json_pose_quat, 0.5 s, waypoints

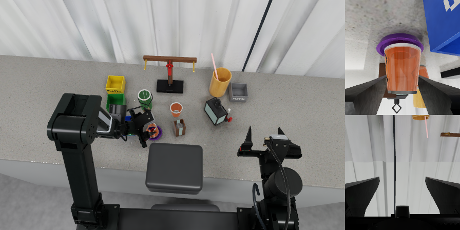R 246 -259 302, 100 -5 -8, 5 100 -4, 84. L 354 109 57, 31 -68 -67, 92 40 2, 45. Camera -17 17 920, 45 1 -89, 2 -100 0
{"right": {"position": [0.246, -0.259, 0.302], "rotation": [0.679, 0.006, 0.734, -0.030], "gripper": 0.084}, "left": {"position": [0.354, 0.109, 0.057], "rotation": [0.346, 0.505, 0.761, -0.216], "gripper": 0.045}}

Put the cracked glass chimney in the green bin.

{"left": {"position": [0.380, 0.145, 0.112], "rotation": [0.357, 0.486, 0.764, -0.230], "gripper": 0.034}}
